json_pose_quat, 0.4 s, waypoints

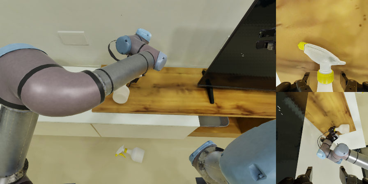R 425 -384 907, 50 72 -49, -82 57 0, 55. L 579 57 472, -30 36 -88, -22 -93 -30, 62. Camera 74 9 1187, 53 -4 -85, -4 -100 2
{"right": {"position": [0.425, -0.384, 0.907], "rotation": [0.447, -0.403, 0.764, 0.233], "gripper": 0.055}, "left": {"position": [0.579, 0.057, 0.472], "rotation": [0.171, -0.967, 0.086, 0.169], "gripper": 0.062}}

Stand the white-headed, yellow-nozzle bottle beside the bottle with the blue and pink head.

{"right": {"rotation": [0.447, -0.402, 0.764, 0.233]}, "left": {"position": [0.578, 0.057, 0.471], "gripper": 0.021}}
